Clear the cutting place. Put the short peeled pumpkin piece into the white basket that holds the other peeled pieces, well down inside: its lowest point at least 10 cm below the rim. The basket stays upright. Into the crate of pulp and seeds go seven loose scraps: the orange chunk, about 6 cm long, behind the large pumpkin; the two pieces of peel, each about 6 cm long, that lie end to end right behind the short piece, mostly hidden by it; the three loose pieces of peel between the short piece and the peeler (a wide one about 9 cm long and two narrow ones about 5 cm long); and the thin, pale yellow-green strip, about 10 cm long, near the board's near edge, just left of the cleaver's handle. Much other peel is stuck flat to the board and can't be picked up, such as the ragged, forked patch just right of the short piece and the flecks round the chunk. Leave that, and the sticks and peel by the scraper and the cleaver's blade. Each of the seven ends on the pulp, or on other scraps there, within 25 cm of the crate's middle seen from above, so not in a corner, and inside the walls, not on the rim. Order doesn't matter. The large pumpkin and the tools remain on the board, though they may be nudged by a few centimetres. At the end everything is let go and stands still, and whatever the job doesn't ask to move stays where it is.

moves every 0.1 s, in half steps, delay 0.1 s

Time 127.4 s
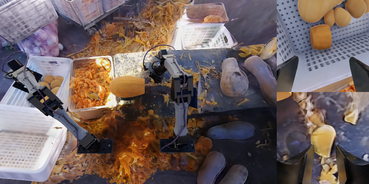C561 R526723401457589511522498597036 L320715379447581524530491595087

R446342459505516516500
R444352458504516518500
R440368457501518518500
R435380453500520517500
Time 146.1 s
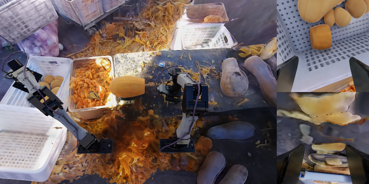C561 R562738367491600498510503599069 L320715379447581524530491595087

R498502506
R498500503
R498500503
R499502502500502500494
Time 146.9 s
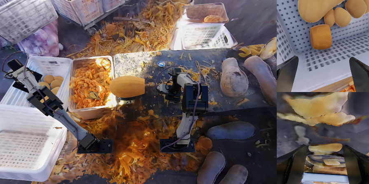C561 R562738369491600500512501599055 L320715379447581524530491595087

R499504494497500500488
R500504493497500500494
R498504493497498500488
R498504493497498500494
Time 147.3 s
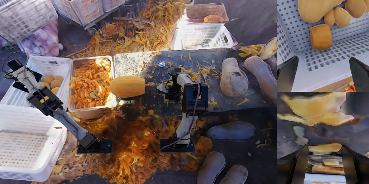C561 R562738369491600501512501599054 L320715379447581524530491595087

R498504493497498500494
R500504493497500500494
R500504493497500500504
R495472494
R488440493499500502500
R466408492500504507500
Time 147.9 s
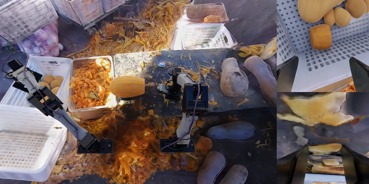C561 R562738368491600499513502599054 L320715379447581524530491595087

R442376497503506510500
R418368503509508514500
R405376496508510519500
R402394486503514522500
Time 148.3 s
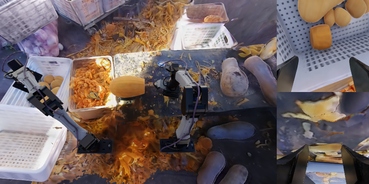C561 R553725370489599501514500599054 L320715379447581524530491595087

R403402482502516524500
R402402484505516524500
R401398485506516525500
R400396490509516524500
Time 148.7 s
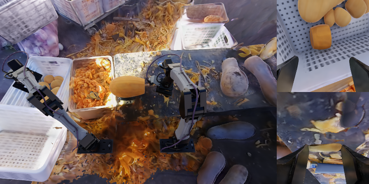C561 R540716368482598501520502598054 L320715379447581524530491595087

R400398490509516524500
R402404486506516525500
R404408485506514525500
R430422487506512522500
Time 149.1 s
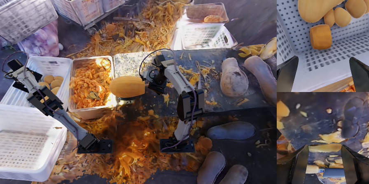C561 R526708368475597505526502596054 L320715379447581524530491595087

R430428487507512520500
R422430486506512522500
R407424487509512524500
R398424488511512526500
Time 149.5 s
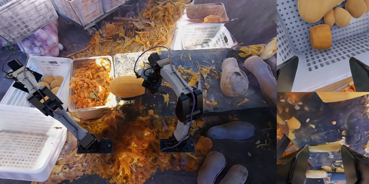C561 R516703367470595507531503595054 L320715379447581524530491595087

R399430491509512527500
R398432496511514528500
R396436502513514530500
R392440506513514530500
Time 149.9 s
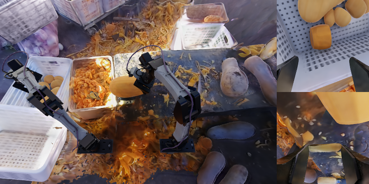C561 R504699363465593509536505593054 L320715379447581524530491595087

R388444508514512531500
R386448512514512531500
R386454512513512530500
R386454514514514531500
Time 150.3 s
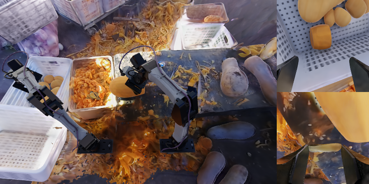C561 R490696361459590512541506591054 L320715379447581524530491595087

R388454516515514529500
R390454517517514530500
R387454520518516529500
R387456520518516529500
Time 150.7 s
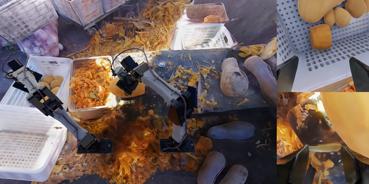C561 R477697359453587515545509589054 L320715379447581524530491595087

R386456522520516530500
R386456522519516532500
R386456524519516532500
R383454525519514532500
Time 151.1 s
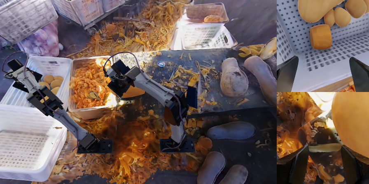C561 R464699358449584519550510586054 L320715379447581524530491595087

R383456525520514533500
R383458525520514533500
R385460526520514533500
R383460529519514534500
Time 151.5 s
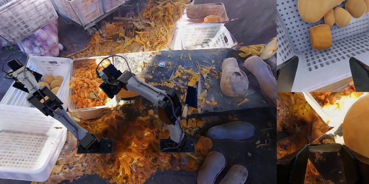C561 R451702357446580524554511584054 L320715379447581524530491595087

R383464532519514534500
R385466533519514534500
R385470536517512533500
R387472537517512533500
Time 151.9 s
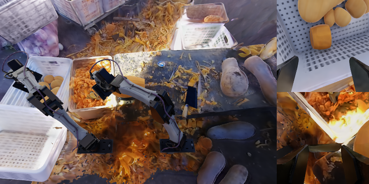C561 R438708359443577529557513581054 L320715379447581524530491595087

R393478542517512533500
R399482541519510532500
R406488544517508530500
R408490548517508530500
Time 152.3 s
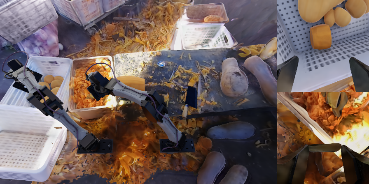C561 R428716362441574533560514579054 L320715379447581524530491595087

R416494552517506528500
R420496552517504528500
R425498553517504528500
R428498556517504528500
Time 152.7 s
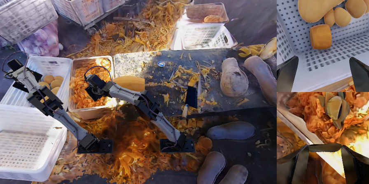C561 R422727367440572534561515577054 L320715379447581524530491595087

R430498560515504526500
R430498560516504525500
R434502558516504525500
R439504557515504524500
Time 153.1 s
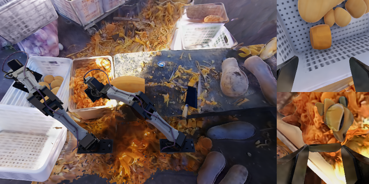C561 R415738371438570535561515577054 L320715379447581524530491595087

R451486548515504524500
R453480545515504524500
R455474539515504524500
R453474539515502524500
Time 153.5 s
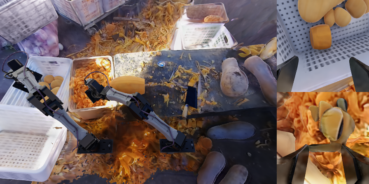C561 R413746373438570536562516577054 L320715379447581524530491595087

R457476537514502521500
R459472534514502521500
R461466531514502521500
R461462531514502521500
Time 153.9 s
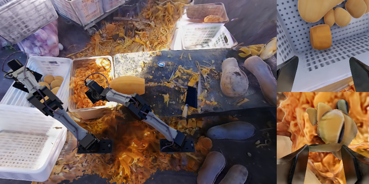C561 R412750374437569536562516577054 L320715379447581524530491595087

R464468531513502520500
R465474529513502520500
R467480527512502517500
R468480526512502517500
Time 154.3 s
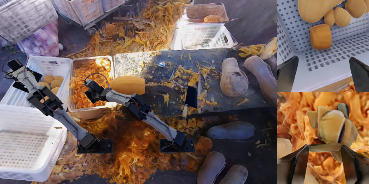C561 R411750375436567537562516577054 L320715379447581524530491595087

R471480525511502516500
R472478524511502516500
R472478524511502516500
R473478522511502516500
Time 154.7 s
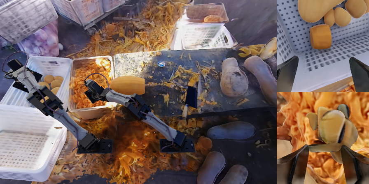C561 R410750375436567537562516577054 L320715379447581524530491595087

R473478522509502514500
R477480520509502512500
R485484516506502509500
R493486510504502505500
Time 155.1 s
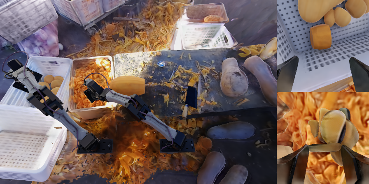C561 R407749377433563539561517577054 L320715379447581524530491595087

R497488508
R501490506
R501490506
R500492503
